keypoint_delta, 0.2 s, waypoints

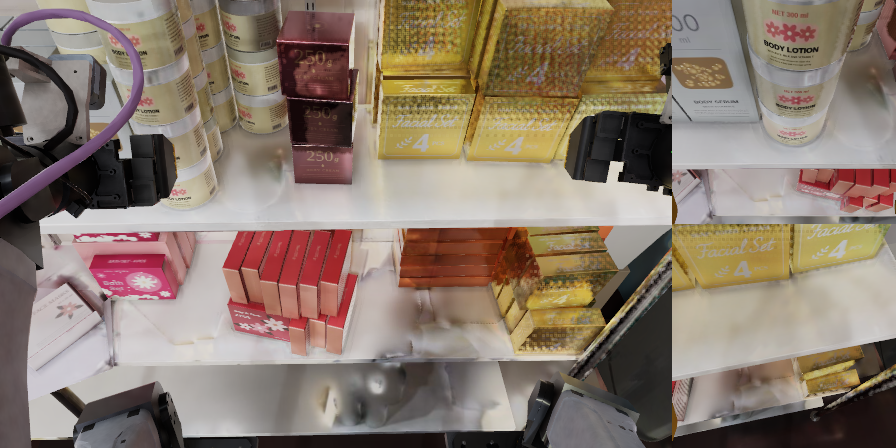R 309 310 374, 13 65 75, 98 0 -17, 92. L -235 312 373, -3 54 84, 100 0 3, 92. Camera 498, 0 74 67, 100 0 0

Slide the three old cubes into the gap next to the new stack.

done
